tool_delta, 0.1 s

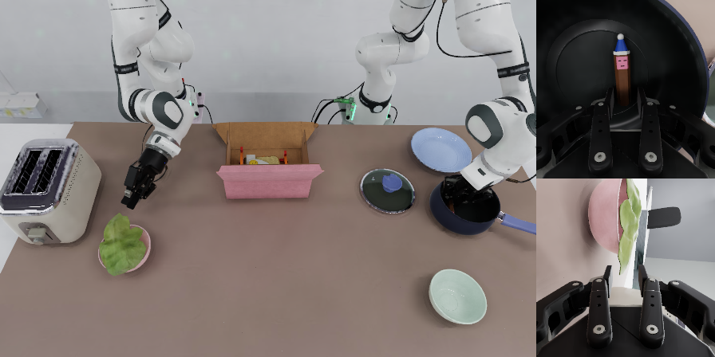R -379 819 497, -37 22 -90, -8 -98 -20, 34. L 577 873 546, -9 99 5, -96 -10 27, 32. Camera 900, 1 81 58, 100 -2 0

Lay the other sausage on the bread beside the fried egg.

R500500500500500500501 L509498505498502501499
